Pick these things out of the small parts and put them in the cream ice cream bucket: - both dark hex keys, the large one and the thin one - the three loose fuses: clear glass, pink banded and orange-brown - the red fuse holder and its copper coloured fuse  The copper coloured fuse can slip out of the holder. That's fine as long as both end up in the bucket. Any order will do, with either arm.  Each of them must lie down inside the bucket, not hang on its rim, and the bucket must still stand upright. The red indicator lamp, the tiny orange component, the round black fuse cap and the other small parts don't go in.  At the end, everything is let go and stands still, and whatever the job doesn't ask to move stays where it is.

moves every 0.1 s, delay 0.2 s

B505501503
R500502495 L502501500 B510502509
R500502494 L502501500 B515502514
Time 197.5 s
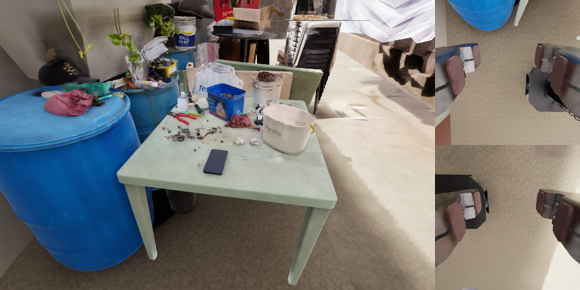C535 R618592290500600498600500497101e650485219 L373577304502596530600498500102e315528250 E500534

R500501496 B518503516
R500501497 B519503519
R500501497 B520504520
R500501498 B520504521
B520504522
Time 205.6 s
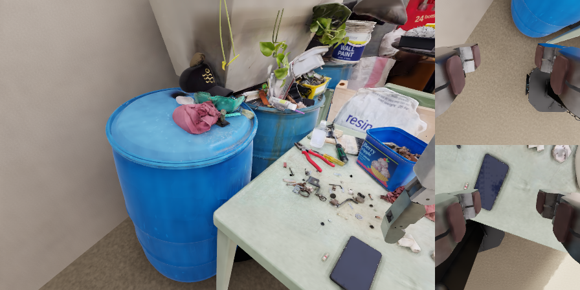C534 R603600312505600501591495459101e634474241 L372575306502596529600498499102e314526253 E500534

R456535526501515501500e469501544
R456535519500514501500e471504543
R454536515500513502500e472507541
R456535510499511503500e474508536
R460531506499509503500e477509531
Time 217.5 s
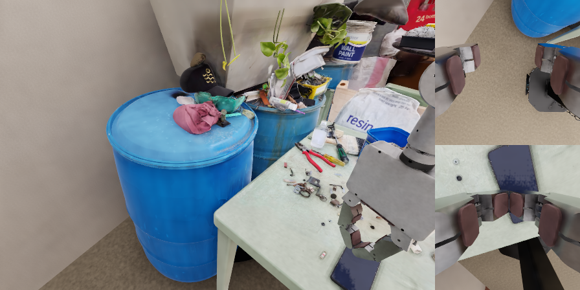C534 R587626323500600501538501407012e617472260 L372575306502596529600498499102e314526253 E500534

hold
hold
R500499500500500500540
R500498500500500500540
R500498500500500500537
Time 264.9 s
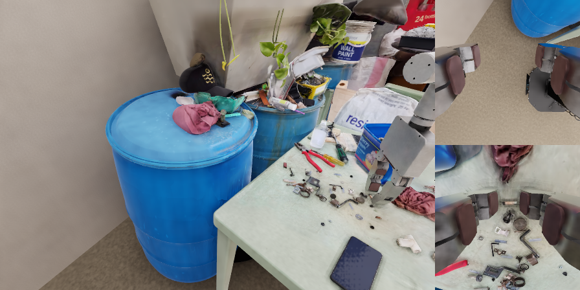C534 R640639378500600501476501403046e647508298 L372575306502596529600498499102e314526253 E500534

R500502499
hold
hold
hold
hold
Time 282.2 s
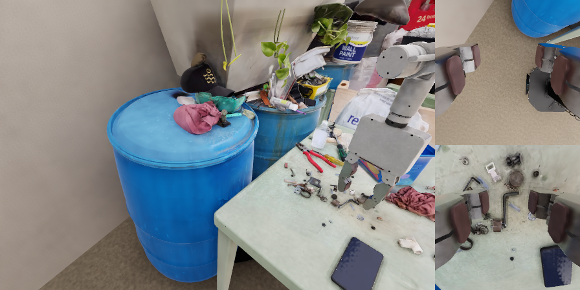C534 R619635373500600500546500411057e630497298 L372575306502596529600498499102e314526253 E500534

R500504499500499500474
R501504499500499500476
R501504498
R501504499
R500504500500500500492
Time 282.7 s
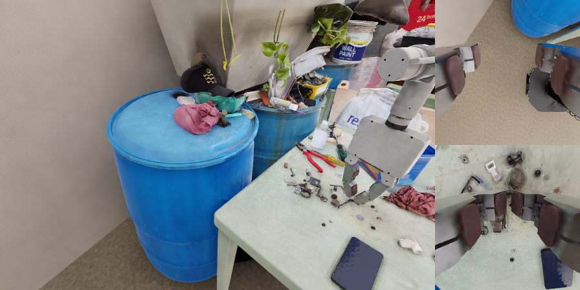C534 R619636373499600501547501412020e631497297 L372575306502596529600498499102e314526253 E500534

R500503500500500500494
R500503499
R500503500
R501503500
R501503500
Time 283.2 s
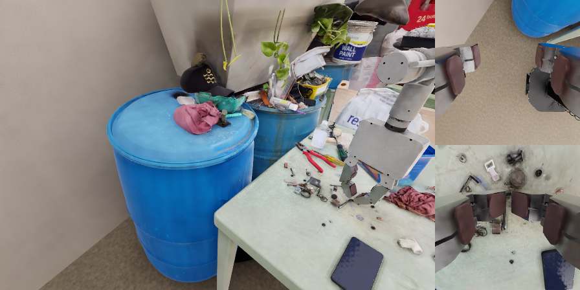C534 R619638373499600501547501412013e631497298 L372575306502596529600498499102e314526253 E500534

R500503500
R500502500
R500502499
R500503500
R501503500
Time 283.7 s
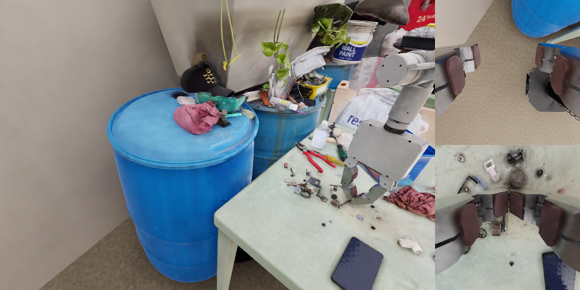C534 R619639373499600501547501412013e631498298 L372575306502596529600498499102e314526253 E500534

R501503500
R500502500
hold
R500502500
hold
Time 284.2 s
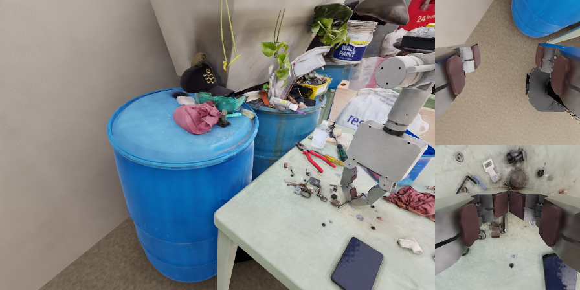C534 R619640373499600501547501412013e631498298 L372575306502596529600498499102e314526253 E500534

hold
hold
hold
hold
R500501500
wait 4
R498500499501494499500
R496501498501488499500
R496500498500492500500
R496500498500492500500
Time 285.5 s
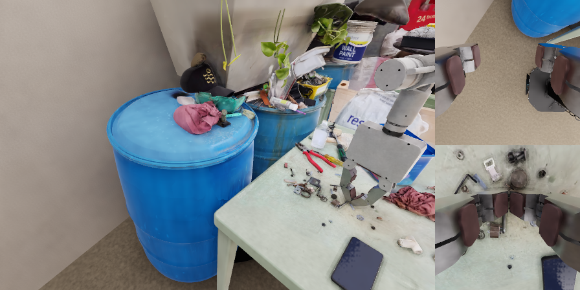C534 R619641373500600502552501415013e631498298 L372575306502596529600498499102e314526253 E500534

R496501498500489500500
R497501499500492500500
R497500500500491500500
R496500500499488500500
R497501500499491500500
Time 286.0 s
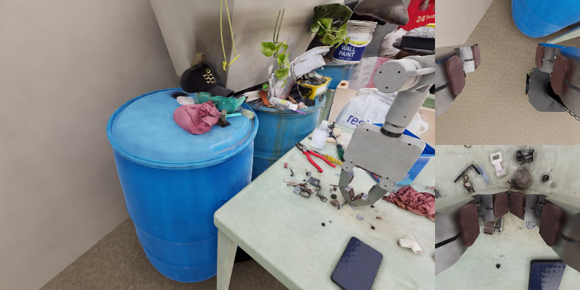C534 R618641373501600502566501425013e632498298 L372575306502596529600498499102e314526253 E500534

R498501501500492500500
R497500501500491500500
R497500501500491500500
R498501501500494500500
R499501500500495500500
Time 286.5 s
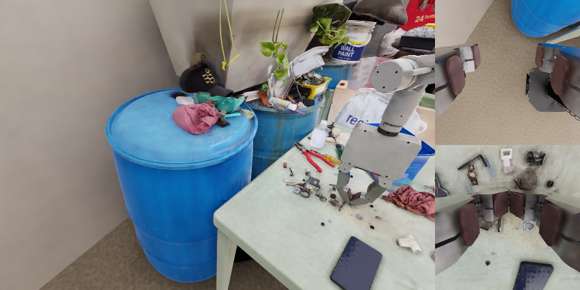C534 R616641373501600502578500438013e633499299 L372575306502596529600498499102e314526253 E500534

R499501501500493500500
R498500501500492500500
R498500501500492500500
R498501501500492501500
R498501502500492501500
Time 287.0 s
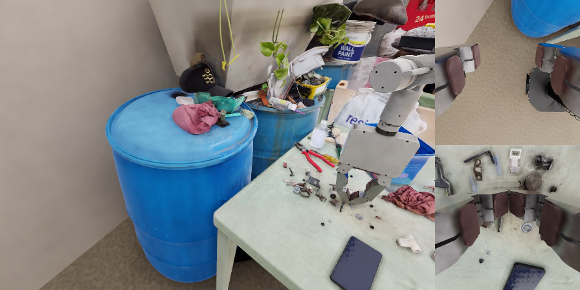C534 R615641374501600502585500448013e634500299 L372575306502596529600498499102e314526253 E500534

R498500502500491500500
R498500501500493500500
R499501501500491500500
R498500501500488500500
R498500501500490500500
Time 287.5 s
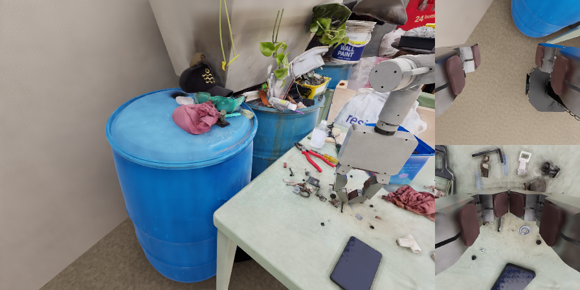C534 R614641375500600502592500462013e635501300 L372575306502596529600498499102e314526253 E500534

R499501500500496500500
hold
hold
hold
hold
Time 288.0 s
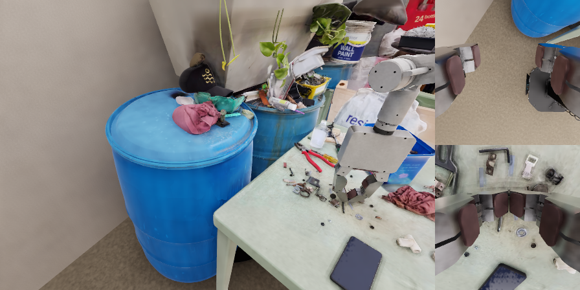C534 R614641375500600502596500472013e635502300 L372575306502596529600498499102e314526253 E500534

hold
R500499500
R500498500
R501498500
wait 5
R500499500
R500497500
R500498501499502500500
R501499502499504500500
R500500502500504500500
R500500502500504500500
R501500502500504500500
R501500503500504500500
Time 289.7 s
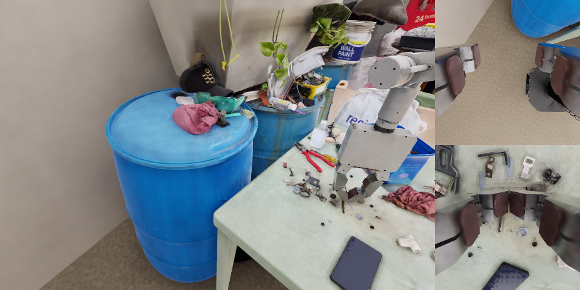C534 R614640376500600501594501467013e635502301 L372575306502596529600498499102e314526253 E500534

R501500502500504500500
R501500502500504500500
hold
R500501501
R500502500
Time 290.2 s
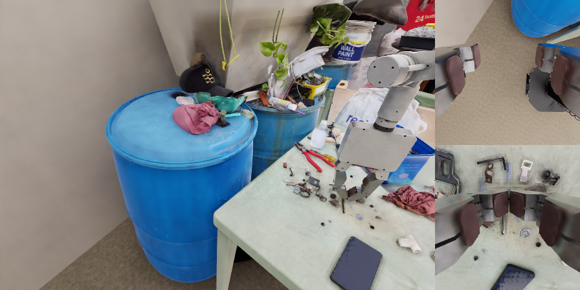C534 R614640377500600501592501461013e634502301 L372575306502596529600498499102e314526253 E500534

R500503500
hold
hold
hold
hold
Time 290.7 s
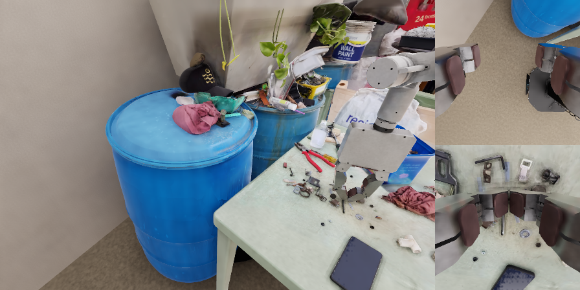C534 R615641377500600501592501460013e634502302 L372575306502596529600498499102e314526253 E500534

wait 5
R498503497
R496504493
R497502495
R497501495500501499500
R495501493500502499500
R497500495
R497500494500501500500
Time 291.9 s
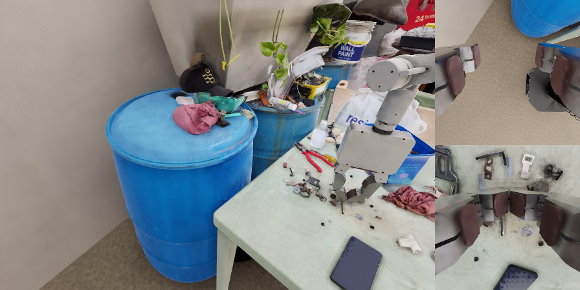C534 R613641376501600502591500459013e634501300 L372575306502596529600498499102e314526253 E500534

R496500492500502500500
R497500494
R498500495
R498500493500501500500
R498501493
